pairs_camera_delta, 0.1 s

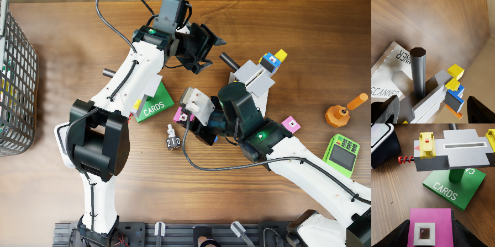R 0 -18 782, -74 -15 66, 42 -87 27, 40. L 78 -193 842, 72 -4 70, 47 -71 -53, 62. Camera 906, -1 -30 -95

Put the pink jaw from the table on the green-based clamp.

R: position x=-31 y=-19 z=-6 rotation rx=+1.0 ry=-0.8 rz=-0.7 grip=-10 | L: position x=-31 y=+0 z=-14 rotation rx=-0.1 ry=-1.1 rz=-2.3 grip=+1
